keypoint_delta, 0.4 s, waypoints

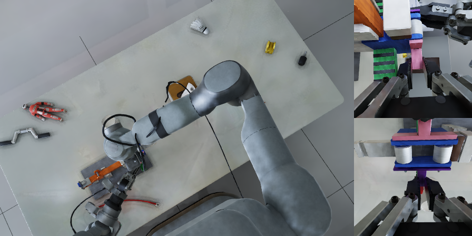R -181 1237 217, -10 97 20, -86 1 -50, 12. L -138 1237 146, 50 2 87, -2 -100 3, 16. Camera 1365, 0 97 24, 100 0 0

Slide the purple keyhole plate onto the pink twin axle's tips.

R504499498486501493506500504 L500500500501516500500485501
